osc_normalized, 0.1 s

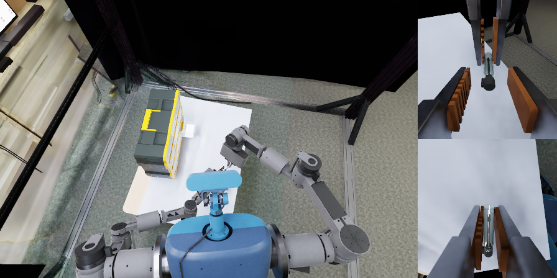R 433 -109 100, -17 17 -97, -69 -72 -1, 7. L 405 -82 101, 66 -63 -41, -69 -72 0, 28. Camera 5 23 1284, 45 -3 -89, -8 -100 -1

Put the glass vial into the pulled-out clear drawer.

[0.000, 0.000, 0.000, 0.000, 0.000, 0.000, 0.95, -0.001, 0.000, 0.002, 0.002, 0.005, 0.001, 0.18]
